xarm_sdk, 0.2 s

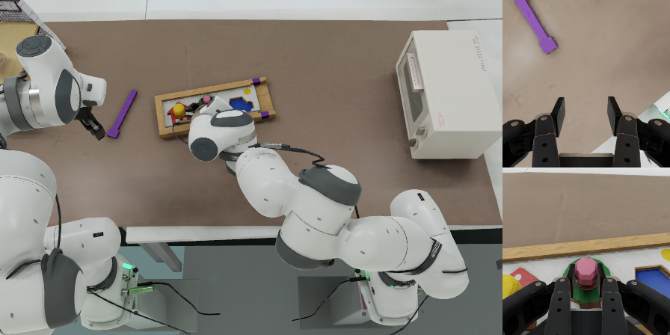R 517 123 57, 81 7 -58, 8 -100 -2, 28. L 330 410 208, 1 0 -100, -73 -69 0, 49. Camera -241 -13 1200, 42 0 -91, -1 -100 0
right.set_servo_cartesian([517.4, 123.3, 56.8, -178.5, -54.5, 3.2])
right.set_gripper_position(272)
left.set_servo_cartesian([330.4, 410.3, 207.9, -179.8, -0.2, -46.8])
left.set_gripper_position(478)

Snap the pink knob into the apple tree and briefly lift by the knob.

right.set_servo_cartesian([516.5, 121.3, 45.8, -180.2, -54.4, -1.4])
right.set_gripper_position(4)
left.set_servo_cartesian([330.2, 410.3, 207.9, -179.8, -0.2, -46.7])
